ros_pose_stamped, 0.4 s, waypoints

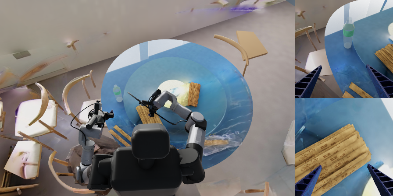R 499 -44 90, 21 37 -90, 97 -17 16, 103. L 440 285 230, 82 -11 -56, -14 -99 0, 103. Camera -129 -11 1348, 50 -2 -86, -5 -100 -1
right_pose: {position: {x: 0.4994, y: -0.0444, z: 0.0904}, orientation: {x: -0.736, y: -0.640, z: -0.207, w: 0.072}}
right_gripper: {position: 0.1026}
left_pose: {position: {x: 0.4402, y: 0.2847, z: 0.2299}, orientation: {x: 0.881, y: -0.059, z: 0.468, w: 0.033}}
left_gripper: {position: 0.1034}

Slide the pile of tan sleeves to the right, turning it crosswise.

right_pose: {position: {x: 0.4936, y: -0.0225, z: 0.0876}, orientation: {x: -0.708, y: -0.674, z: -0.197, w: 0.073}}
right_gripper: {position: 0.1034}
left_pose: {position: {x: 0.4402, y: 0.2847, z: 0.2298}, orientation: {x: 0.881, y: -0.059, z: 0.468, w: 0.033}}
